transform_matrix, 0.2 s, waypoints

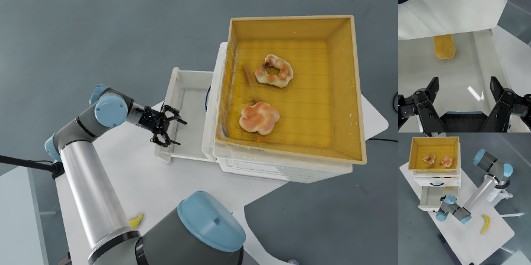R 583 195 174, -17 -70 -69, -97 25 0, 81. Camera 349 -4 890, 31 18 -93, 5 -98 -17
matrix: -0.174 -0.969 -0.174 0.583 -0.672 0.246 -0.699 0.195 0.720 -0.005 -0.694 0.174; gripper: 0.081

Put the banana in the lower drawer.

matrix: -0.260 -0.934 -0.244 0.530 -0.665 0.356 -0.657 0.295 0.701 -0.009 -0.714 0.195; gripper: 0.076
